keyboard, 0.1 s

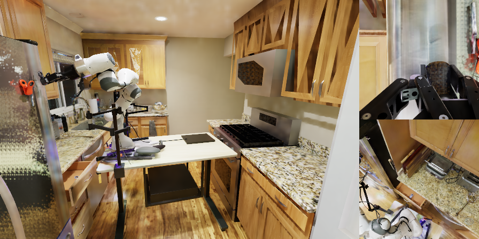R -672 13 851, -91 34 -22, 22 -3 -97, 33. Camera 663, 0 24 97, 100 0 0

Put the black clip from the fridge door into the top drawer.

> a1 x33
